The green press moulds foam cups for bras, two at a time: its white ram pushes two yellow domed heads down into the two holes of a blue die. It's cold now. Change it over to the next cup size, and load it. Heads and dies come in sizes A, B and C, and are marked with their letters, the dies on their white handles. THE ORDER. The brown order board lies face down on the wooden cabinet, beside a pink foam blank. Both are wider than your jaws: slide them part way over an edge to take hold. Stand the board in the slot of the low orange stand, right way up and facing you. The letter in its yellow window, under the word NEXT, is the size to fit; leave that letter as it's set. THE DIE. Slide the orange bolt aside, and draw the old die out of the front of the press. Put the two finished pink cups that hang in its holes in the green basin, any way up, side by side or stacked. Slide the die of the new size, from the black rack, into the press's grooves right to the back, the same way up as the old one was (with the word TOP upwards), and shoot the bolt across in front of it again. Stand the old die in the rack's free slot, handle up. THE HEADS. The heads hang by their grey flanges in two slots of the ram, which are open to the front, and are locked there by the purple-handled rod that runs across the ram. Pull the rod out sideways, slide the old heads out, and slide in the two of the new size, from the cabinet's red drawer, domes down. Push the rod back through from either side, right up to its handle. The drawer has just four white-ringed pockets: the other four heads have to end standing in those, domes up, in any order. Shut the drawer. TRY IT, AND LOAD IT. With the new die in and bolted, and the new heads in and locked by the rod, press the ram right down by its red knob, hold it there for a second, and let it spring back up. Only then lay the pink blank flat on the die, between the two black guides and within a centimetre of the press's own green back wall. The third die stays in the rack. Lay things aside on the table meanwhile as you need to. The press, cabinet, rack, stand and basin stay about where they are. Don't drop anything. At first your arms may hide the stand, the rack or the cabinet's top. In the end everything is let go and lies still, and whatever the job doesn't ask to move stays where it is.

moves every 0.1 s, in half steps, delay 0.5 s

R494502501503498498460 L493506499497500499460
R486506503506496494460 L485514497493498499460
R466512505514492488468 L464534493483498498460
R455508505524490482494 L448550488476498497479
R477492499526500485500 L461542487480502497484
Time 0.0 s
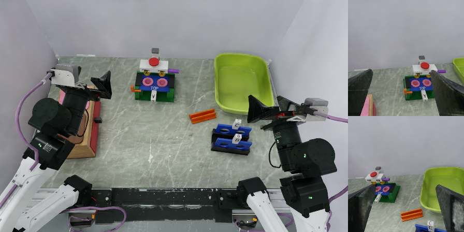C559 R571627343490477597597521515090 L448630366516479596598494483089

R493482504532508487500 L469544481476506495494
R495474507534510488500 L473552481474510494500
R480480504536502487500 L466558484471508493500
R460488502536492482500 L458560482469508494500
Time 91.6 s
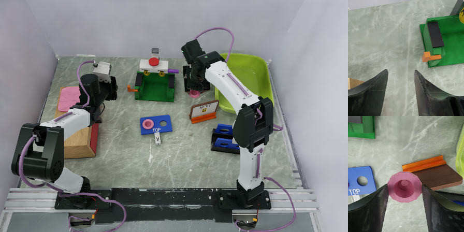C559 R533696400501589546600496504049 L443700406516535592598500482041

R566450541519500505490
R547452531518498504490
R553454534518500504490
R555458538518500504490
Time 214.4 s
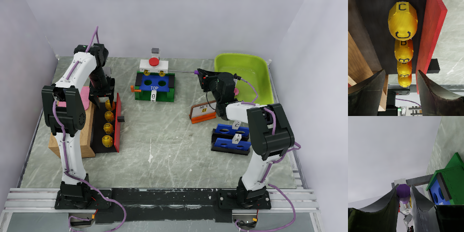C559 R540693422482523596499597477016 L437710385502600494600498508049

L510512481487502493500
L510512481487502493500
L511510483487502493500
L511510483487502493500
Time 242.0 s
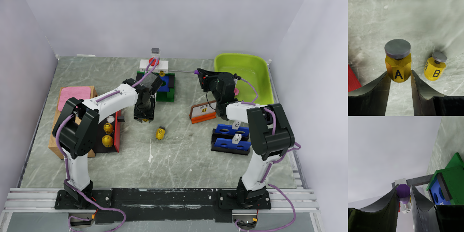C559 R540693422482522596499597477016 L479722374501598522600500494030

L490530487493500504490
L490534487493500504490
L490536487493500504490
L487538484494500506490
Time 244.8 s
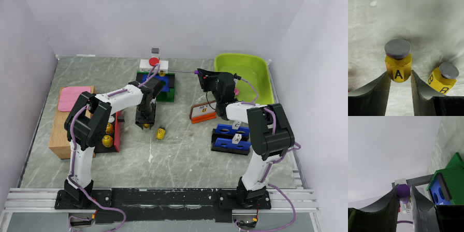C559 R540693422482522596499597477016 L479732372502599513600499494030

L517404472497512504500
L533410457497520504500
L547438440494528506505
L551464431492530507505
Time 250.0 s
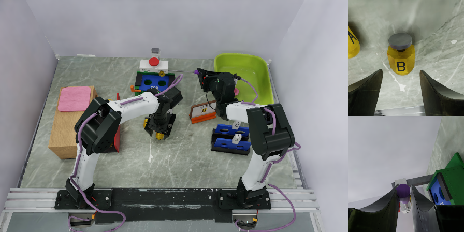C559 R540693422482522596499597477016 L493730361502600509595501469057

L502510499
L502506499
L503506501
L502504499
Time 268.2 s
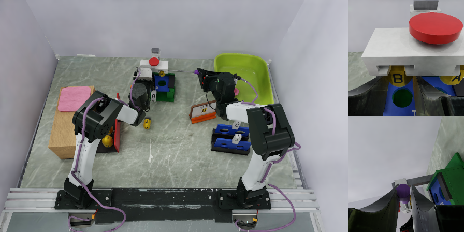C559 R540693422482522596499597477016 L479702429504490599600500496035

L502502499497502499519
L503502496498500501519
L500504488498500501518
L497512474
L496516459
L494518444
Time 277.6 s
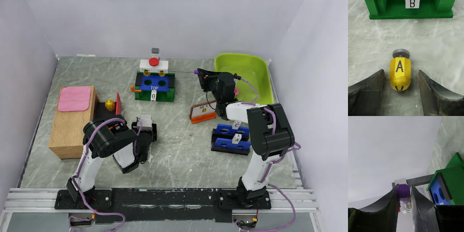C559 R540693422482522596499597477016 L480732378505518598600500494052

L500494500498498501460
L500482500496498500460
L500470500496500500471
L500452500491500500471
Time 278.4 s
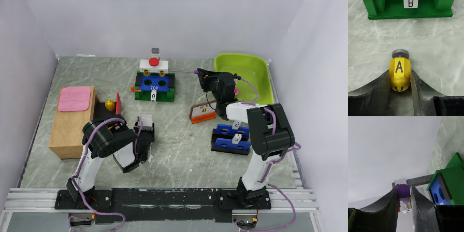C559 R540693422482522596499597477016 L480732378506520598600502494030

L498444497484498500490
L495446496484498500490
L493446495481498499490
L490452494477498499490
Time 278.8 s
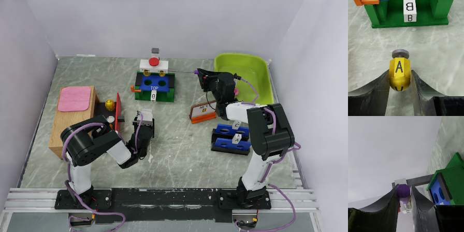C559 R540693422482522596499597477016 L480723378506523597600502493030

L486454496474496498490
L481464495467494498490
L477474492462494498490
L474480489458492498490
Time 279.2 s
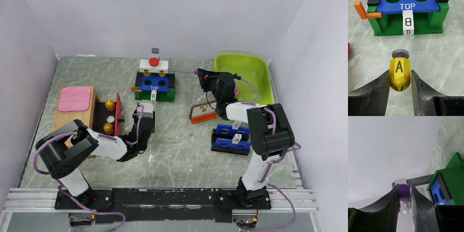C559 R540693422482522596499597477016 L481714379506529596600502493030

L472480486455492497490
L471478484455492497490
L470478482454492496490
L470480480453492498490
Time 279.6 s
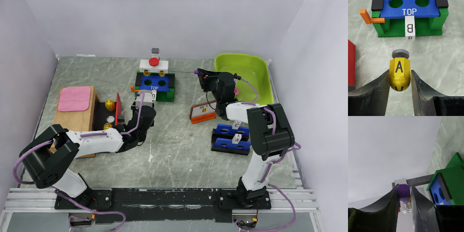C559 R540693422482522596499597477016 L480707380505540592600502494030

L471486477453492498490
L471492477452492499490
L470498475450492500490
L470494475448492501490
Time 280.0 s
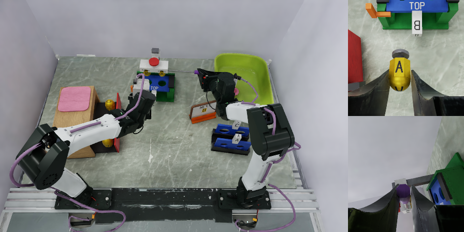C559 R540693422482522596499597477016 L477703381502557582600501497030

L472490474450492500490
L473486472450494500490
L471486468450494500490
L466486468451492502490
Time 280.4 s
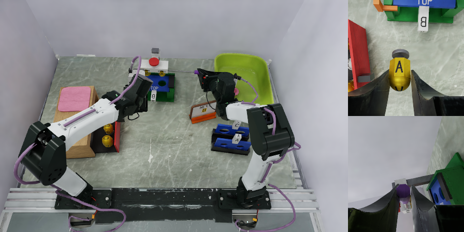C559 R540693422482522596499597477016 L472698382500573568600499501030

L464488468449492503490
L444492465449494503490
L427498463448496501490
L407504460453498501490
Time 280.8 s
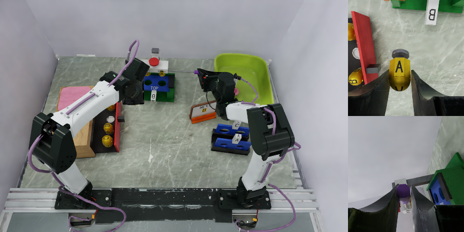C559 R540693422482522596499597477016 L470696383499585553600499503030

L403508460457502501490
L408508462462506501490
L417516466463508500490
L420524471465510499490
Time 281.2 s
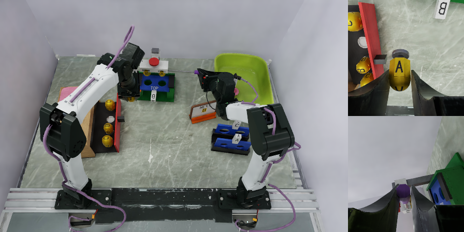C559 R540693422482522596499597477016 L465693384498594535600499508030

L443520472472508499490
L462532473477508499490
L482538476481508499490
L494534476485506497490
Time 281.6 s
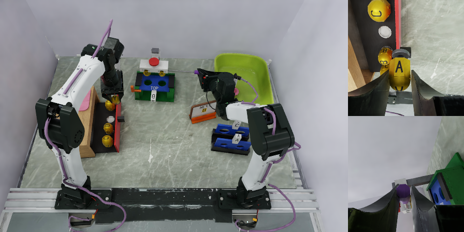C559 R540693422482522596499597477016 L449695383497598518599501512030

L499546478485504497490
L499548482487502498490
L498546485490502499490
L499534487490502499490
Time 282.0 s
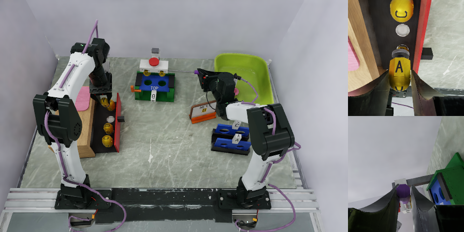C559 R540693422482522596499597477016 L439699382497600507599502510030

L500530488493500499490
L500526488493500499490
L500528484493500499490
L499528482491500500490
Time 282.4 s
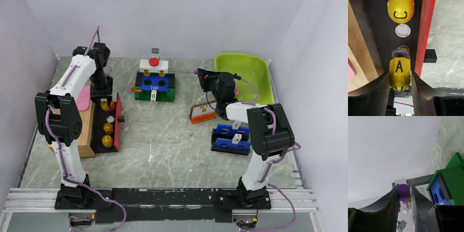C559 R540693422482522596499597477016 L438705381498600503600502508030

L501526481491500500490
L499524482491500500490
L499526482491500500490
L501522481491500500490
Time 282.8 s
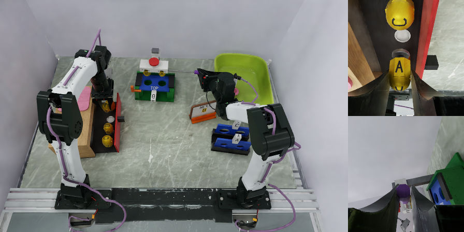C559 R540693422482522596499597477016 L438708382498600503600502508030

L500518479491500500490
L500512479491500500490
L500508479491500500490
L500508479491500500490
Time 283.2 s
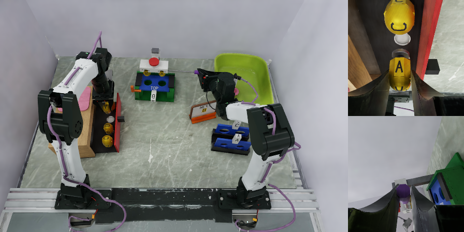C559 R540693422482522596499597477016 L438711382498600503600502508030

L500508479491500500490
L500508479491500500490
L500508479491500500490
L500508479491500500490
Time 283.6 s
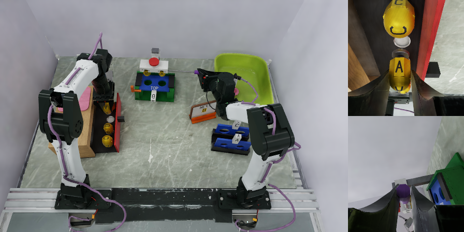C559 R540693422482522596499597477016 L438712382498600503600502508030

L500508479491500500490
L499506482493500499490
L501502486493500499490
L501498490
L501498493
L501496493
L500494496
L500494496
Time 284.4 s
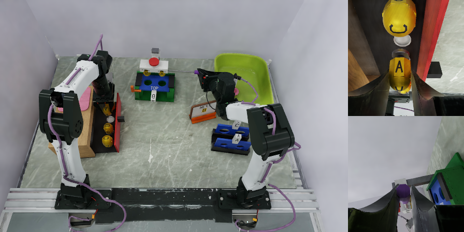C559 R540693422482522596499597477016 L438713381498600501600502508030

L500494496
L500494496
L500494496
L500494496
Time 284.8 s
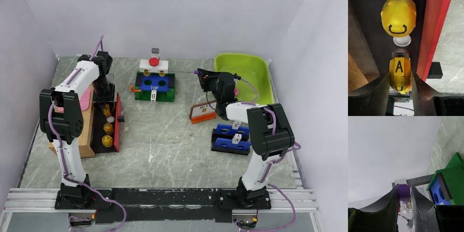C559 R540693422482522596499597477016 L438714380498600500600502508030

L501494497
L499494498
L500494500
L501494502
L500494504
L500494504
L500498504
L500500504
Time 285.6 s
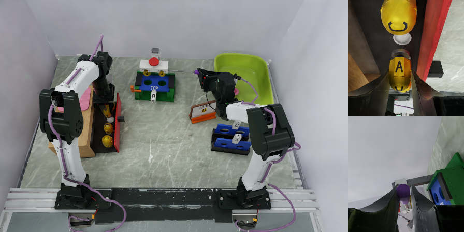C559 R540693422482522596499597477016 L438714380498600498600502508030

L501510506
L501518506
L501526506502502499490
L501530506
L501530511
L502524512
L503522514504502500490
L502524512
L501522511
L502518508
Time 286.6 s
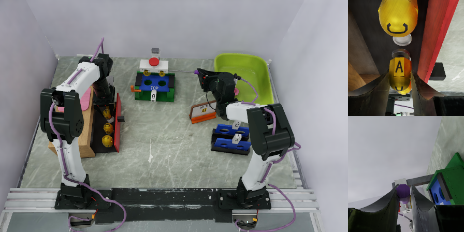C559 R540693422482522596499597477016 L438717379498600496600502507030

L502514508
L500510509
L502508508
L502508508
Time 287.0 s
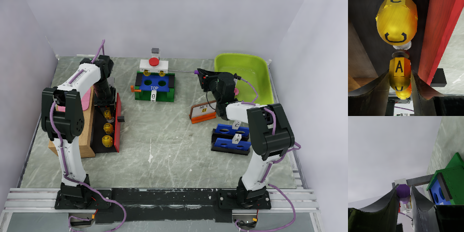C559 R540693422482522596499597477016 L438719379498600497600502507030

L502506508
L502508508
L502506508
L502506508
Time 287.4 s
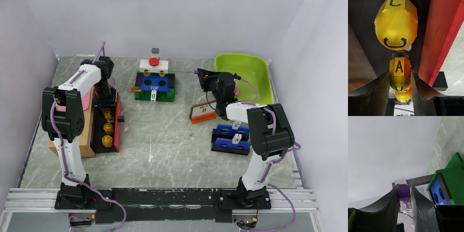C559 R540693422482522596499597477016 L438720379498600497600502507030

L501506506
L502506508
L502506508
L502506508
L502506508
L502506508
L501506506
L500504504
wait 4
L501504497498502501490
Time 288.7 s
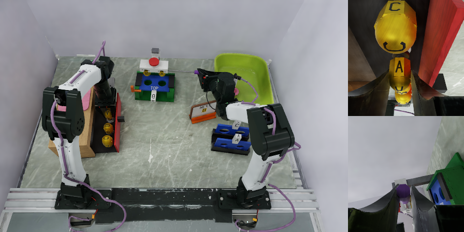C559 R540693422482522596499597477016 L438721380498600498600502507030

L501506497
L500514496494502501490
L499518494494500501490
L500516496494500501490
L500514496494500501490
L500512496
L500514496494500501490
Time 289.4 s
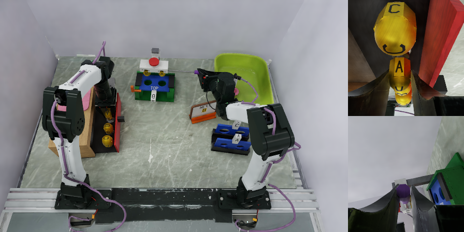C559 R540693422482522596499597477016 L438721380498600498600502506030

L499512494494500501490
L501516493494500501490
L501516493494500501490
L499514494494500501490
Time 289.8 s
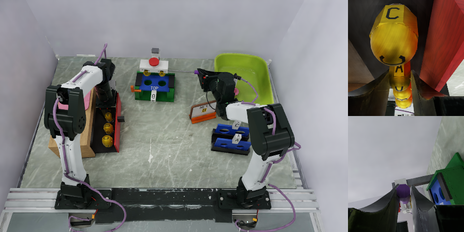C559 R540693422482522596499597477016 L438724380498600494600502506030

L499514494494500501490
L499516494494500501490
L499514494494500501490
L501516493494500501490
L501516493494500501490
L501516493494500501490
L499514494494500501490
L499516494494500501490
L499514494494500501490
L501514493494500501490
L501514493494500501490
L499512494494500501515
L500508496492500502515
L499494498491500500515
L502472503493500499500
L506440510496502497500
L507418512498502497500
L505406502
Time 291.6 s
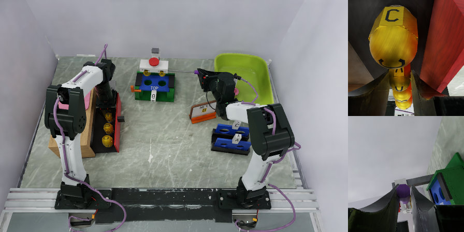C559 R540693422482522596499597477016 L438725380498600493600503506036

L505404484494500497500
L503418452490500494500
L503426435492498493500
L504440441496498493500
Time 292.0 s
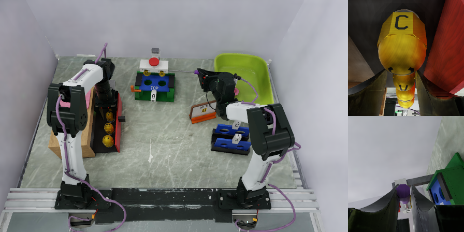C559 R540693422482522596499597477016 L438722382498600491600503507044

L505448438500498491500
L506458444504498491500
L506472444502498492500
L506474465505498493500
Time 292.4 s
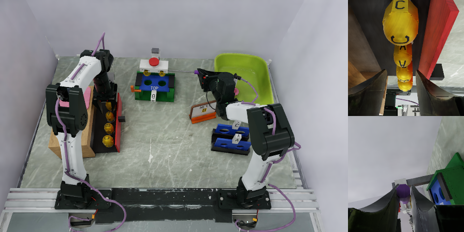C559 R540693422482522596499597477016 L438714380499599488600502506044

L505482484510498492505
L505490493510498494505
L504494491510498494500
L503492494510498494500
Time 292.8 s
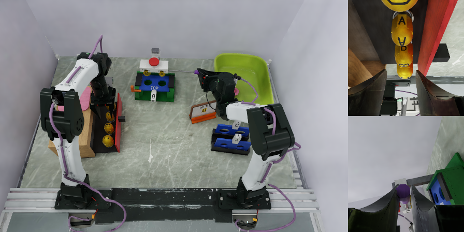C559 R540693422482522596499597477016 L438711370501599483600500507044

L503484498511498496500
L502484503511500496500
L502486503511498496500
L502488503511498496500
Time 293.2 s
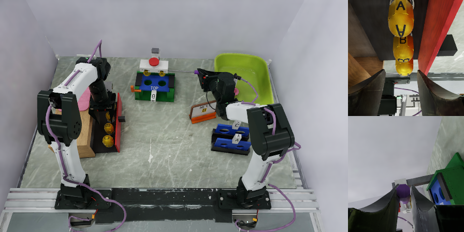C559 R540693422482522596499597477016 L439713367503598482600498507049

L501486502510498497500
L502478503510498497500
L500476504510498497500
L501474502510498497500
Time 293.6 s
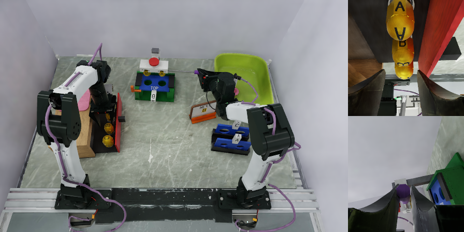C559 R540693422482522596499597477016 L439715367504598483600498507049

L501474502510498497500
L501474502510498497500
L501474502510498497500
L501474502510500497500
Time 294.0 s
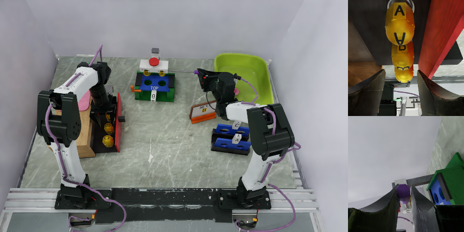C559 R540693422482522596499597477016 L439716366504598483600497507049

L500474500510498497500
L500474500508498498500
L500472500508498498500
L501472502508498498500
L501472502508498498500
L501472502510498497500
L501472502510498497500
L501472502510498497500
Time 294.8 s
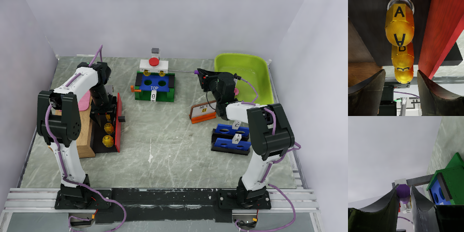C559 R540693422482522596499597477016 L439717367504599483600497507049

L501472502508498498500
L501472502508498498500
L501474502508498498500
L501480502506498499500
L500482500506498499500
L500482500
L500482500
L500482500
L500484500
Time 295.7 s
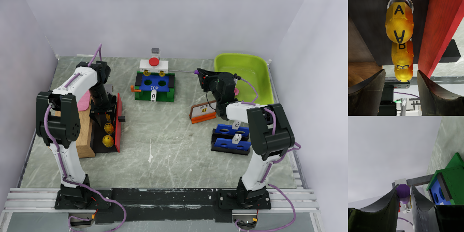C559 R540693422482522596499597477016 L439715367504599485600497507049

L500486500
L501488497
L501490497
L501490497
L499490498
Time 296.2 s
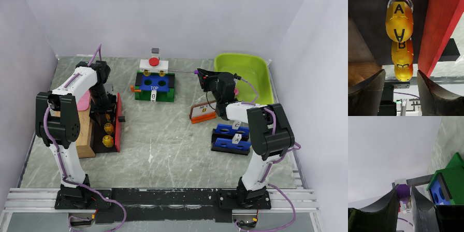C559 R540693422482522596499597477016 L439715367504599486600497507049

L499490498
L499490498
L502494499
L502498499
L503512501
L504524503
L505532504
L506534506
L507532508
L507526508
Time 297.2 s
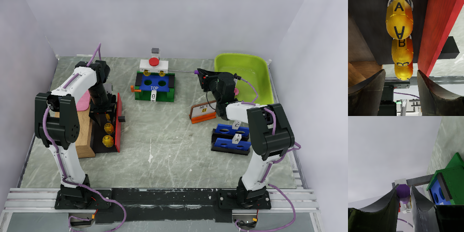C559 R540693422482522596499597477016 L439715367504599486600497507049

L507524508
L507526508
L506528506
L506526503
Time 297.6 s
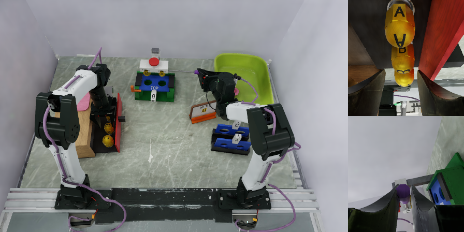C559 R540693422482522596499597477016 L439718366504599486600497507049

L505526502
L504526500
L504524500
L504522500
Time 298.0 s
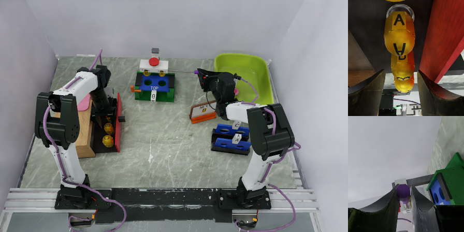C559 R540693422482522596499597477016 L439721367505599488600496507049

L504520500
L506518499495498498500
L505518497493498499500
L505516497495498498500
